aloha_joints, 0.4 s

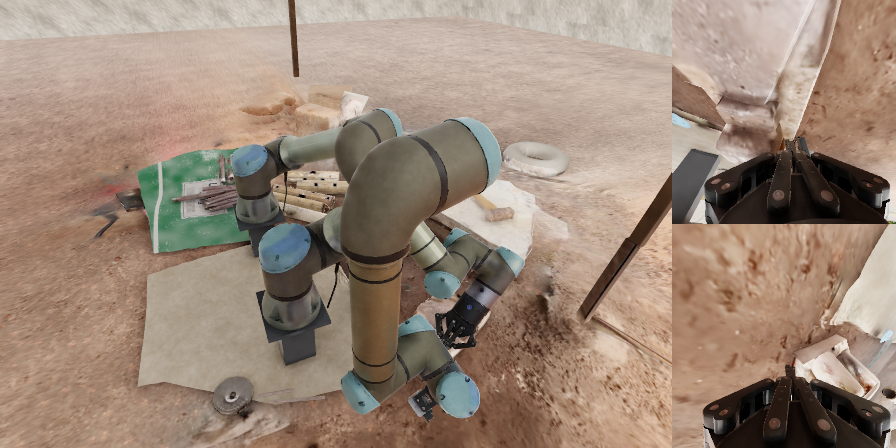R joints 14 -49 133 -149 -65 -93, 313 -463 -153, 31 48 -82, -29 87 40, 0. L joints 31 -25 63 -114 -130 103, 353 -420 -112, -64 -17 -75, 37 -92 -10, 0. Camera -105 -828 732, 29 74 -60, 93 -36 0
[0.548, -0.429, 1.091, -1.989, -2.265, 1.803, 0.00, 0.251, -0.862, 2.327, -2.606, -1.140, -1.629, 0.00]

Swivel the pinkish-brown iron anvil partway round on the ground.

[0.547, -0.440, 1.122, -2.001, -2.263, 1.800, 0.00, 0.244, -0.847, 2.339, -2.619, -1.146, -1.635, 0.00]
